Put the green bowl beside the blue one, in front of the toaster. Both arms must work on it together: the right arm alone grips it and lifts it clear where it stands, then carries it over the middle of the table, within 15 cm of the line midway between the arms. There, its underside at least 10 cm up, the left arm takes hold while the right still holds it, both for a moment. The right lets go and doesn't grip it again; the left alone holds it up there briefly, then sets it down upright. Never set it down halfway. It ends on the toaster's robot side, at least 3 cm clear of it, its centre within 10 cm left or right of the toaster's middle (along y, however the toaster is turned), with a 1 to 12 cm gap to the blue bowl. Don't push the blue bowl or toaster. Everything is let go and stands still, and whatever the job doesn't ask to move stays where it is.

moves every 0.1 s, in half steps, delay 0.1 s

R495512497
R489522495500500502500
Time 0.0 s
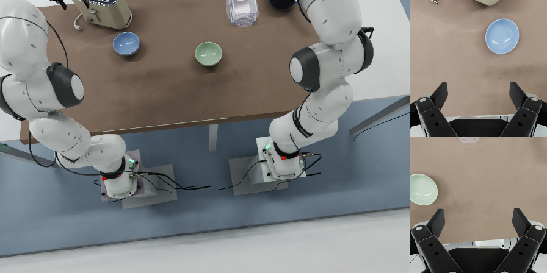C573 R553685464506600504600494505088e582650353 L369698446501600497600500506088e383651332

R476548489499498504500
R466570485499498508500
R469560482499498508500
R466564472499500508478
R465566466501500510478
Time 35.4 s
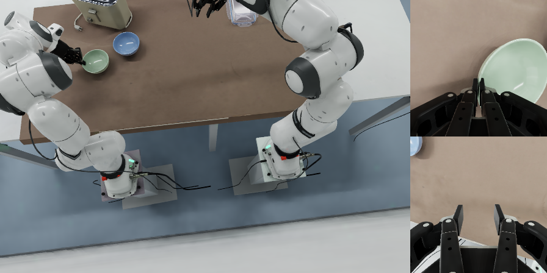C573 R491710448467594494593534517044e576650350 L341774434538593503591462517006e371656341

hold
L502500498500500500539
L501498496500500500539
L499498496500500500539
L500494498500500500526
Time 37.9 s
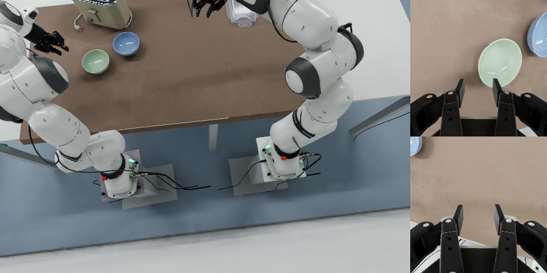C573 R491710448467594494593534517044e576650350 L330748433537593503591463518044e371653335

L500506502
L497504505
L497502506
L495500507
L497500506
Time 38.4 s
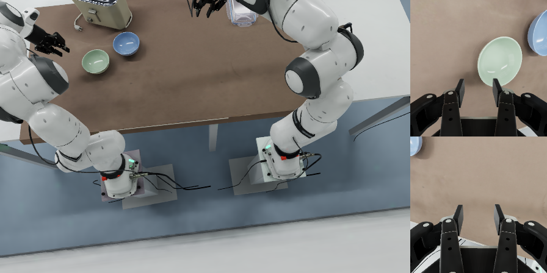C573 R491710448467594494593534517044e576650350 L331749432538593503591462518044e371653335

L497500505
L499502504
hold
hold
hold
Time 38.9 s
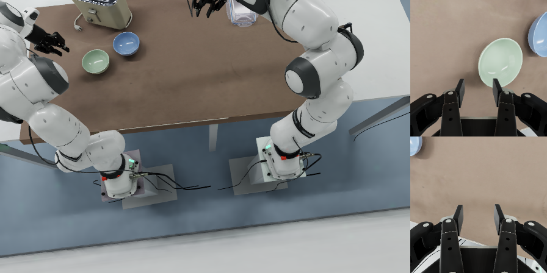C573 R491710448467594494593534517044e576650350 L331749432537593504591463518044e371653335

hold
hold
hold
hold
hold
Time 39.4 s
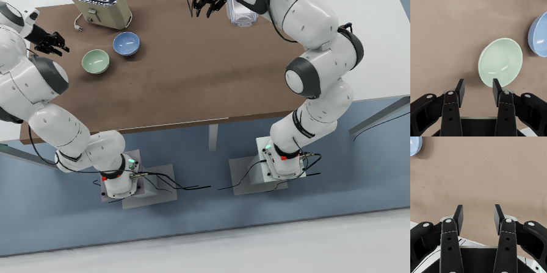C573 R491710448467594494593534517044e576650350 L331749432537593504591463518044e371653335

hold
hold
hold
hold
hold
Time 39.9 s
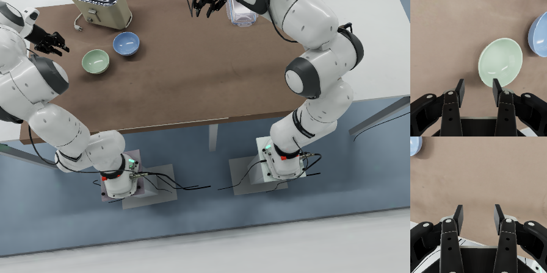C573 R491710448467594494593534517044e576650350 L331749432537593504591463518044e371653335

done
